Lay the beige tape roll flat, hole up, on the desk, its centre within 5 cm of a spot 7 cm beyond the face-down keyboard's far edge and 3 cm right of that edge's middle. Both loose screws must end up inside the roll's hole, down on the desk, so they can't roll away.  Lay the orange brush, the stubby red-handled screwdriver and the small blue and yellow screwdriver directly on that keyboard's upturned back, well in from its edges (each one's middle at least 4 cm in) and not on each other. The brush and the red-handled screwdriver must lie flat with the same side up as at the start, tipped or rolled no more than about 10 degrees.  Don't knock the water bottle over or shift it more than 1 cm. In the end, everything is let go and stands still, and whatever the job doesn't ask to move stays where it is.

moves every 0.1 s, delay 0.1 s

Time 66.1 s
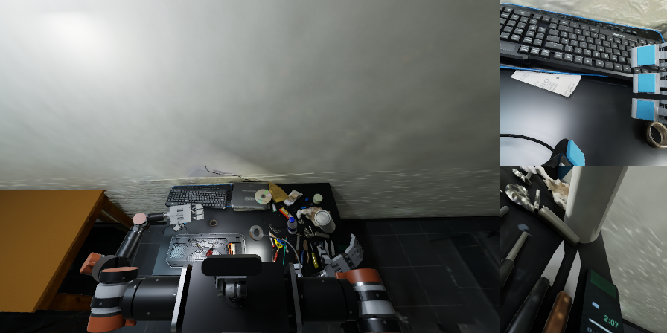C550 R608779339503564576400500503141e609770254 L394782381476587544578491562075e325748303

hold
hold
hold
hold
hold
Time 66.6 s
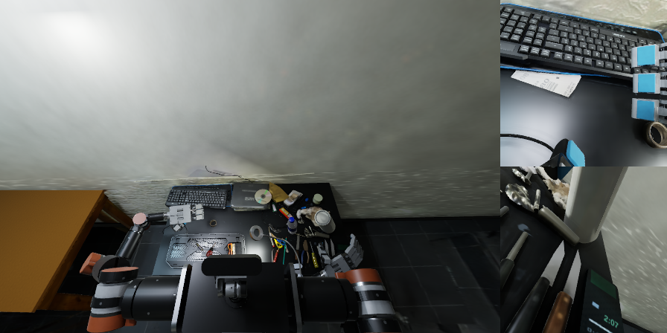C550 R608779339503564576400500503141e609770254 L394782381476587544578491562075e325748303

done
